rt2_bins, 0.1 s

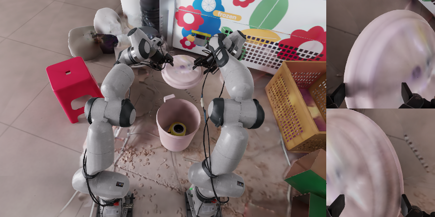R 696 -272 358, 8 50 -86, -2 -86 -51, 89. L 723 -69 365, 5 -58 -82, -12 -82 57, 89. Camera -186 2 1274, 54 -3 -84, -3 -100 2

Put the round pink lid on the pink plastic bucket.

0 110 130 134 127 127 127 1 111 130 134 128 127 127 0
